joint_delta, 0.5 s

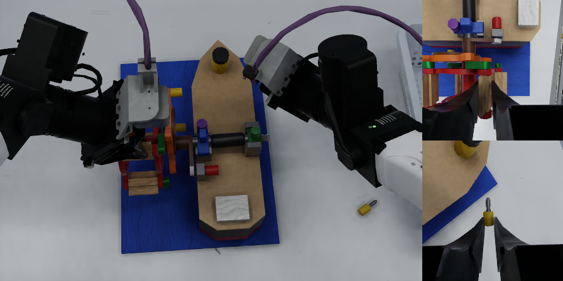R joints 25 93 55 5 -12 -40, 405 -105 115, 65 53 -54, 76 -48 44, 12. L joints -22 84 70 -49 42 52, 266 96 172, 6 -75 -66, -100 -9 2, 13. Camera 4 4 860, 37 0 -93, 2 -100 1

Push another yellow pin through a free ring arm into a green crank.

R568456530457455355488 L523527561467514525487
